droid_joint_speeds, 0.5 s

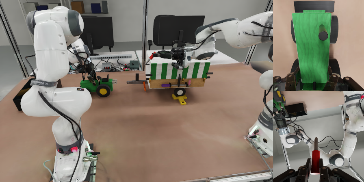R joints -49 -40 86 -134 139 96 68, 348 61 406, -3 100 0, -99 -4 13, 18. L joints 1 23 -3 -113 -21 135 -71, 602 465 103, -2 -25 -97, 100 -7 0, 55. Camera -546 287 723, 84 -11 -53, -13 -99 1

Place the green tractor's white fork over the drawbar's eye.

[0.00, 0.00, 0.00, 0.00, 0.00, 0.00, 0.00, 1.00, 0.00, 0.00, 0.00, 0.00, 0.00, 0.00, 0.00, 0.82]
